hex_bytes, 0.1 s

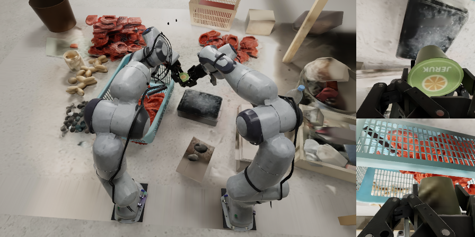R 31 848 799, -69 72 5, -7 1 -100, 58. L 17 817 801, 47 88 -3, 5 0 100, 79. Camera 1167, -1 85 53, 100 1 0

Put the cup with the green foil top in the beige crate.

7FD8067FD800800800CBD8008008008008008008EC
